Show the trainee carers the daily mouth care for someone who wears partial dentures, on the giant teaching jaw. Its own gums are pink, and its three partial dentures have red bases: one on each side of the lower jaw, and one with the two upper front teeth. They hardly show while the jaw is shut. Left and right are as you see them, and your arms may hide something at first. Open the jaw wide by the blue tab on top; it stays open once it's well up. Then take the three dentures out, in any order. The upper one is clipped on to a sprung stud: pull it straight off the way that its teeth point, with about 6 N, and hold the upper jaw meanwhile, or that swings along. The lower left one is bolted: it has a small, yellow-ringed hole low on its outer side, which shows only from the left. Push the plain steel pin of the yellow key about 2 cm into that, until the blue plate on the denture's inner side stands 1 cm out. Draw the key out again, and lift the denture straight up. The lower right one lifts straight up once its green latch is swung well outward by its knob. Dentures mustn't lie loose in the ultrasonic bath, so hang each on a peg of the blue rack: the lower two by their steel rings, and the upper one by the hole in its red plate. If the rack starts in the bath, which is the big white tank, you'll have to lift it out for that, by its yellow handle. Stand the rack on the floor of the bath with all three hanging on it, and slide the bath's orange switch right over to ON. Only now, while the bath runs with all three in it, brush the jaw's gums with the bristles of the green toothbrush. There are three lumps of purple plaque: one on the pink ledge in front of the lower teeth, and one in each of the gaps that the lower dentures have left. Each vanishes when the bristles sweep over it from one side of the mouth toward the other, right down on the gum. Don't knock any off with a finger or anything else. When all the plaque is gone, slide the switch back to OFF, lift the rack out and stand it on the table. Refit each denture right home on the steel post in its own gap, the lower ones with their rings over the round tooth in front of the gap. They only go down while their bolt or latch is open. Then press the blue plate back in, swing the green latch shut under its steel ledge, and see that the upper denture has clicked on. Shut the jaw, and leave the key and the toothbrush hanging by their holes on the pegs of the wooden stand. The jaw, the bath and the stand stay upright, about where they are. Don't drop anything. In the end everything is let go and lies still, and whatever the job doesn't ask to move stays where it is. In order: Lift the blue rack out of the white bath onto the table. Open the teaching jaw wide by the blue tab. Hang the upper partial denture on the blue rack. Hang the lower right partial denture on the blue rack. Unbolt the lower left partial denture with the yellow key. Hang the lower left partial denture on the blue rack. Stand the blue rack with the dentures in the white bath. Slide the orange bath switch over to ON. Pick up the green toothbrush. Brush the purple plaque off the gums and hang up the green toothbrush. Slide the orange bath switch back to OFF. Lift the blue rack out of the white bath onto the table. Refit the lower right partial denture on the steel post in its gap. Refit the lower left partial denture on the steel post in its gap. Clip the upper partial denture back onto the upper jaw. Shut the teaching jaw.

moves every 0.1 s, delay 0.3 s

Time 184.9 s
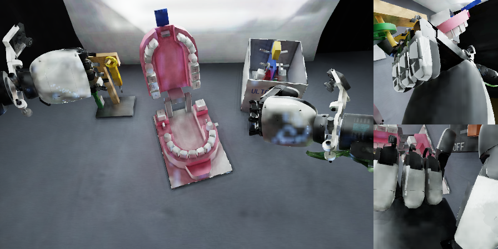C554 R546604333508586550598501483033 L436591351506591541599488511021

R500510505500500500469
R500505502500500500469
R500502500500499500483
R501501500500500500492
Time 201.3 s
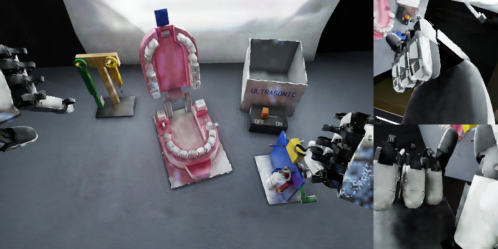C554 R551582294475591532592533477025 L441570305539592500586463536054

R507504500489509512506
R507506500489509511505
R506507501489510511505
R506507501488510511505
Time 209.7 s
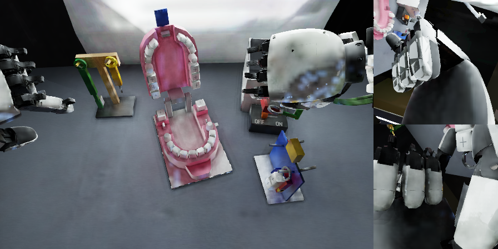C554 R532579321486599505597515483020 L441570305539592500586463536055

R474518509506490497490
R471522510508488497490
R476521508505490497490
R474522508506490498490
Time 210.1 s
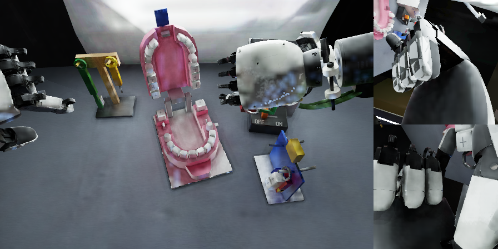C554 R525583324489599512599511497020 L441570305539592500586463536055

R475523510508490498490
R477524509506492498490
R484515505503495499490
R487512504502496500490
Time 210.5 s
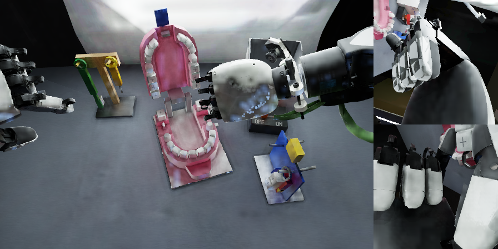C554 R516590328490597522599507513020 L441570305539592500586463536055

R488511505503495500490
R491512507503496499490
R492510506503497499490
R491508504503497499490
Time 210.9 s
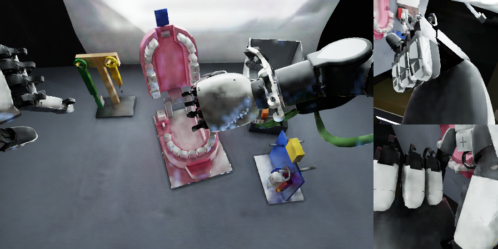C554 R510596331489595528597505522020 L441570305539592500586463536055

R492507503502498499490
R494507503502498499490
R495507504502498499490
R495507504502498499490
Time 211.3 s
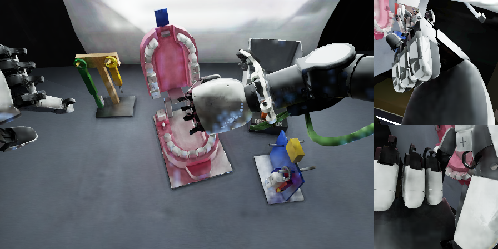C554 R507599333489595531597502526020 L441570305539592500586463536055

R496505503
R497503501
hold
hold
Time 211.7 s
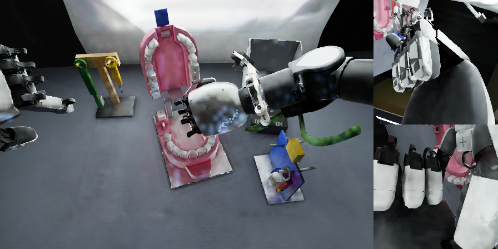C554 R506601333490594533596501529020 L441570305539592500586463536055

hold
R501500502
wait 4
R500504500
R500507499501501501490
R501509498
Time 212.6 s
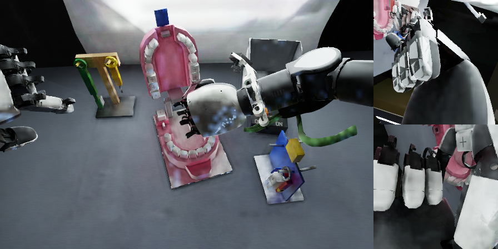C554 R506601334490594533596500529020 L441570305539592500586463536055

R501508497
R498505498
R497503500
R499502502
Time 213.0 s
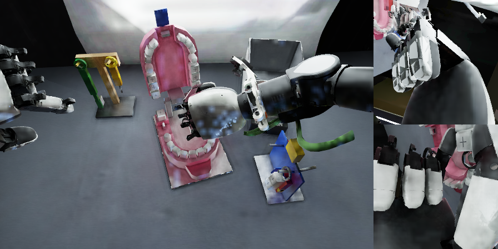C554 R506604333489593534596501528020 L441570305539592500586463536055

R500502503
R502502501
R503502499
R502502498
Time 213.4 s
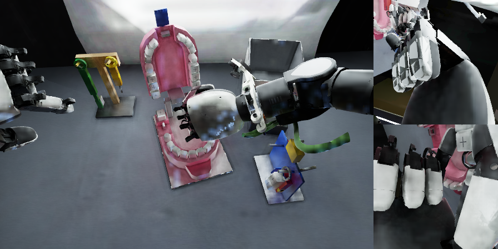C554 R505605334489593534596501528020 L441570305539592500586463536055

R500502497
R499502499
R497502499
R499504500
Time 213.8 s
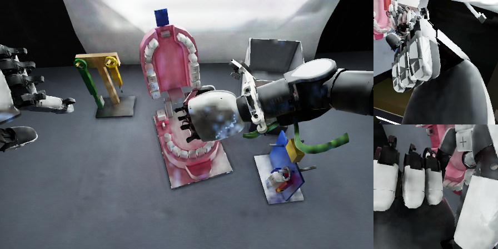C554 R506606334489593534596501528020 L441570305539592500586463536055

R500505500
R500507500
R499507500
R499505500
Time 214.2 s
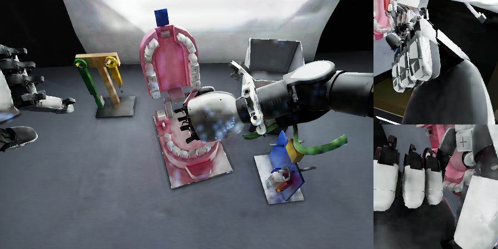C554 R506607334489593534596501528020 L441570305539592500586463536055

R499503500
R499503499
R499503499
R499503499
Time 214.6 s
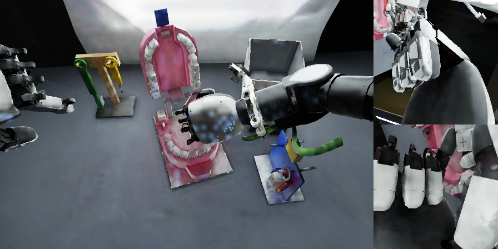C554 R506608334488594534596502528020 L441570305539592500586463536055

R499503499
R499502499
R499502499
R499502499
R499502499
R499502499
R499502499
R499502499
R499502500
R499502499
R499502499500500500516
R499502499500500500516
R499502499500500499512
R500500499499499500507
R501498500500499501506
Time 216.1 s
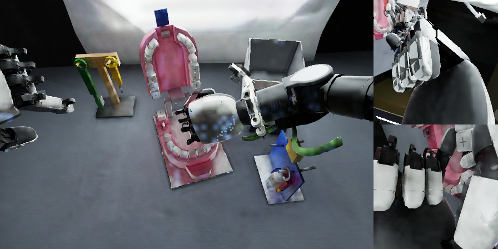C554 R505609334489593534596502528022 L441570305539592500586463536055

R501497501500500500505
R502498501500500500505
R501496505496504496515
R500494508491508492515
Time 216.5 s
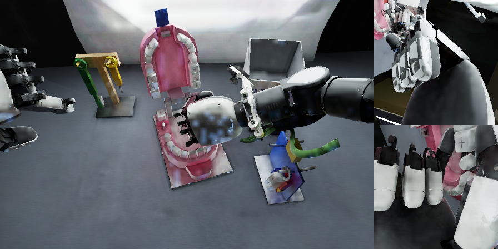C554 R505609333489594534596501528025 L441570305539592500586463536055

R499493512492510489521
R498495515492510488518
R498496516493510488523
R499496517493510488518
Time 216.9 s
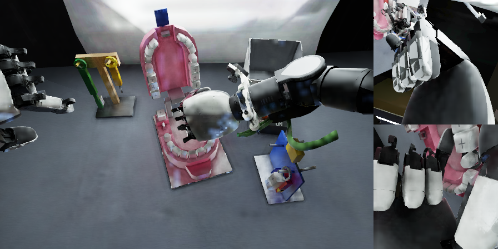C554 R505609334501598521598495520036 L441570305539592500586463536055

R499500515492509488522
R497503514492509489517
R497511508496505493513
R497518500500500497509
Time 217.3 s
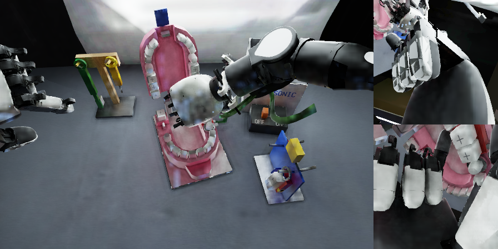C554 R506608339519598505598480506054 L441570305539592500586463536055

R502515489500499499506
R506508484499500500505
R506501483499501500505
R507501481499500500505
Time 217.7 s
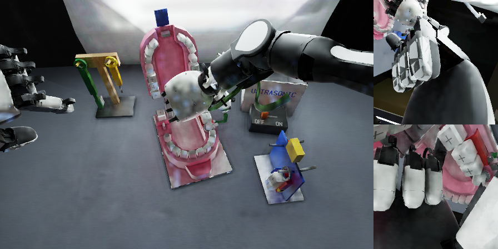C554 R506613340526596503596474503063 L441570305539592500586463536055

R506502487
R503502488
R502502488
R501503488
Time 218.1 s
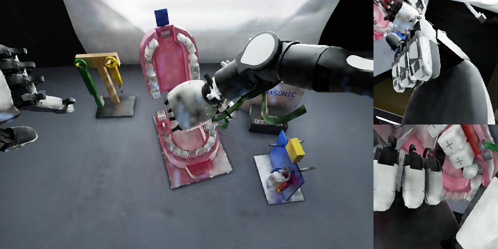C554 R507612335525597503597475503063 L441570305539592500586463536055

R501503489
R500503490
R499504489
R498504489
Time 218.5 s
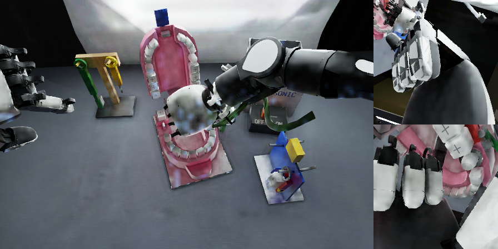C554 R507612332525597503597475502063 L441570305539592500586463536055

R497503491
R498501494
R498501495
R499501496
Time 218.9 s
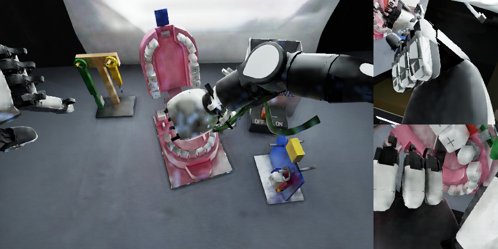C554 R507613330526597502597474502064 L441570305539592500586463536055

R499501497
R499501497
R499501497
R499501497
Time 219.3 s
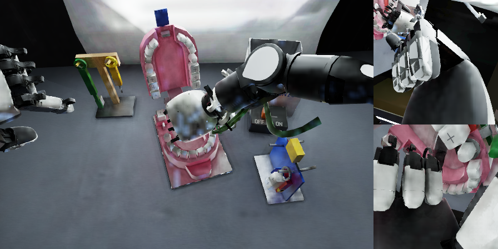C554 R507613329526597502597474502064 L441570305539592500586463536055

R499501498
R499501498
R499501498
R499501498
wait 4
R502494500 L512506495495497498496
R504487501 L524513489491494496500
R505483503 L530515487490494496500
R510472503504500504500 L533514492491491495500
R514464500505501508500 L535511499494487494500
R517468500505502508500 L529508499496489494500
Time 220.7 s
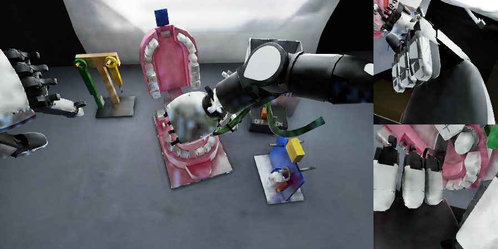C554 R507611327526597499597474504064 L448574302543590494582464545055

R527471503506504508500 L528508497495491494500
R533471502507505510500 L528508499495489494500
R538469500507506511500 L530508500495489493500
R542471503507509510496 L534511495493490492494
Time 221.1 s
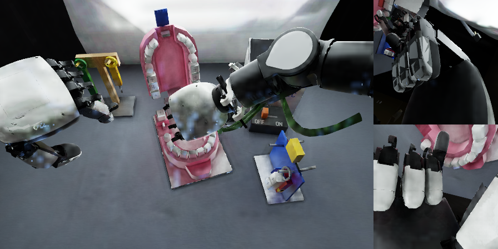C554 R509600323515599503599485505064 L458577303549587497571462559055

R545472504507510509500 L536513493492490492494
R544473505507509509500 L538513491491491492500
R544474505507509508500 L540514489490492491495
R545474505507510508500 L542514488489493490500
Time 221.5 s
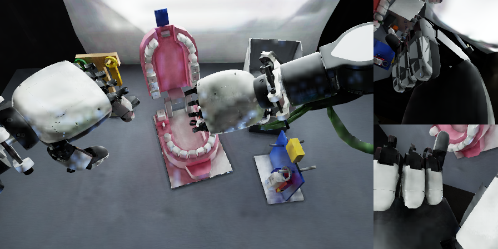C554 R518590320499599511600501499064 L468580304556583501557461572051

R544475504508510508500 L542515488489493490500
R545476502507511508500 L543515488490493491495
R544477500507511508500 L543515488490492491500
R541478500507509507500 L542514488490492491500
